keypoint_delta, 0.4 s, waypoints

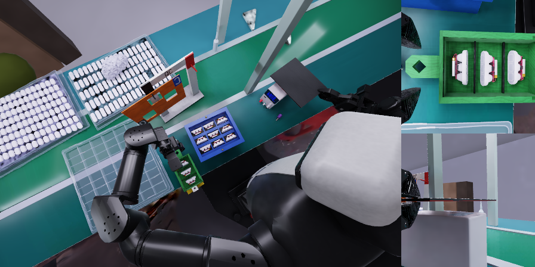R 607 754 367, -88 3 47, 2 100 -3, 4. L -133 859 58, 9 98 -18, -88 0 -47, 53. Camera 927, 0 98 19, 100 0 0

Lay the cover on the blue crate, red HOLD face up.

R503494497500501499499492500 L500500499495501499503501503
